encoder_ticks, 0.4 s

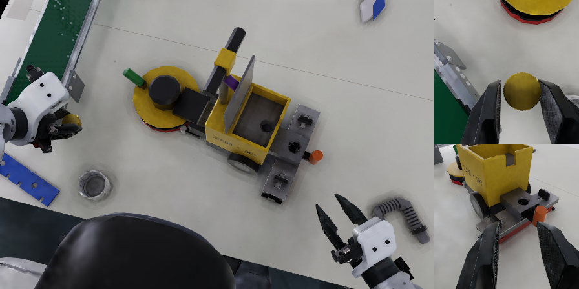R joints 28 -49 -6 -13 40 -12 41, 208 -186 127, 71 65 -27, 67 -74 0, 30. L joints -5 58 14 -17 -9 59 -63, 252 260 105, 42 -33 -85, -60 -80 1, 30. Camera 83 -36 761, 27 7 -96, 24 -97 0
2366,1485,1976,1903,2504,1908,2511,30,1995,2704,2204,1857,1949,2717,1331,30

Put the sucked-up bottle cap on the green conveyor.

2366,1485,1976,1903,2504,1908,2511,30,1932,2712,2281,2129,1957,2666,1373,19
